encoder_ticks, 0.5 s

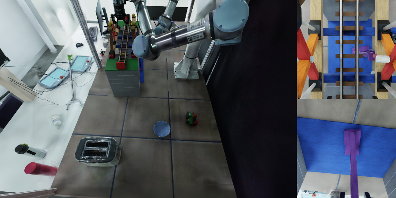R joints 23 -21 81 -271 -71 62, 492 -9 235, 63 13 -77, -20 98 0, 32. L joints -62 -169 -79 -49 -129 48, 638 72 498, 0 0 -100, -100 -7 0, 62. Camera 384 1118 1019, 2 -57 -82, -100 -5 1
2306,1810,2975,-1037,1245,2753,32,1338,124,1153,1491,580,2590,62

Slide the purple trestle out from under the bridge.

2310,1815,2953,-1018,1240,2747,32,1338,124,1153,1491,580,2590,62
